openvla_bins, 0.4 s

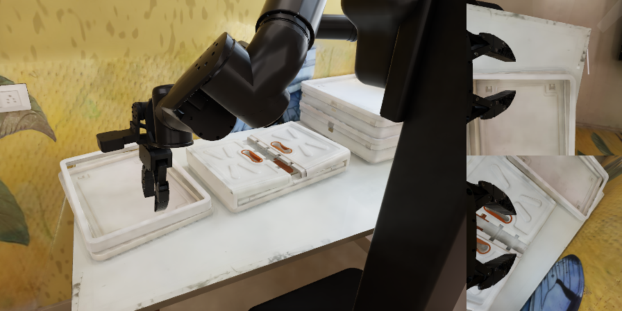R 51 -163 1143, -37 72 59, 42 -43 80, 84. L -202 117 836, -11 90 41, -54 -40 74, 65. Camera 612, 0 -88 -48

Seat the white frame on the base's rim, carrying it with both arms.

128 128 127 128 128 128 203 126 163 146 127 128 127 137
